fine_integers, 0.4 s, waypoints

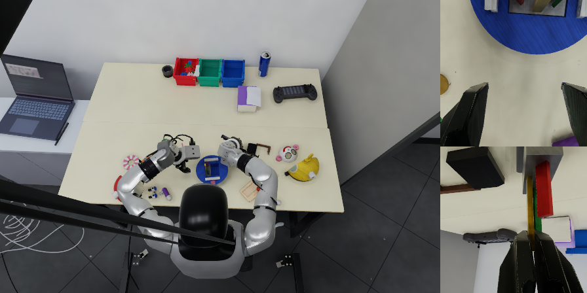R 425 -99 86, 61 -34 -72, 46 89 -3, 4. L 309 109 103, 7 -31 -95, -99 -16 -2, 56. Camera -110 -47 1058, 47 3 -88, 2 -100 -2
42534,-9901,8647,5522,23215,-2604,394,30900,10940,10288,22205,-18938,3787,5642

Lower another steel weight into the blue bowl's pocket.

42784,-9665,11780,5707,23079,-2463,0,30910,10922,10277,22210,-18937,3788,5668
